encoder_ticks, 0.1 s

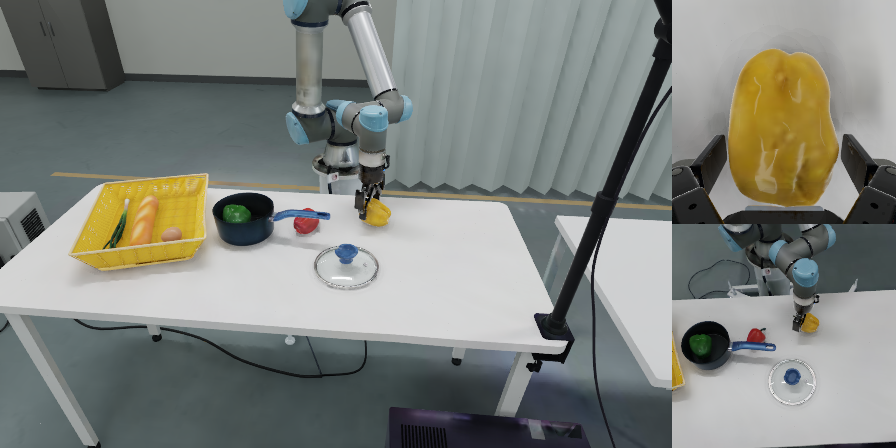R joints 154 -97 -130 -42 90 -31, 305 318 29, 0 1 -100, 100 10 0, 88. Camera 1254 875 720, -67 -48 -56, -58 81 0
3798,942,565,1566,3068,1690,88

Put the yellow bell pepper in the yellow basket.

3797,935,562,1575,3068,1695,47
